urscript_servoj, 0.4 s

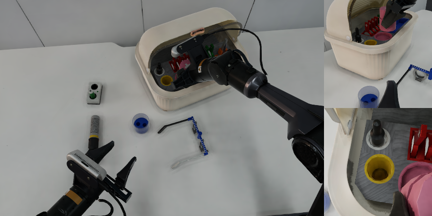R joints 27 112 -87 -5 35 3, 460 -84 184, 49 25 -83, 45 -89 -1, 51. L joints -42 55 -6 0 -32 1, 212 120 244, 72 -64 -25, -66 -75 0, 60. Camera 9 43 896, 43 -5 -90, -11 -99 0
servoj([0.4741, 1.9551, -1.5156, -0.0870, 0.6038, 0.0584]) # right
rq_move(125) # right
servoj([-0.7341, 0.9681, -0.1052, -0.0015, -0.5506, 0.0251]) # left
rq_move(100) # left

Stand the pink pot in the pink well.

servoj([0.4544, 2.0522, -1.5512, -0.1042, 0.5366, 0.0763]) # right
rq_move(138) # right
rq_move(101) # left
